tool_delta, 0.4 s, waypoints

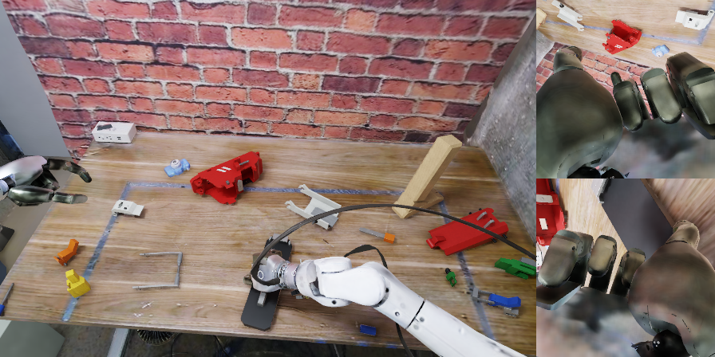R 8 858 437, 13 87 47, 96 0 -27, 74, tips -9 -120 249, -8 -210 250, 12 -136 156, 36 -137 150, 50 -146 133. L -385 548 469, 74 66 8, -27 19 94, 51, tips -45 142 231, -45 205 228, -16 150 130, 6 152 125, 21 163 111. Camera 880, 0 74 68, 100 0 0

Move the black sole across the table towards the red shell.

R587472457502502497456 L500500500500500500499i500500500
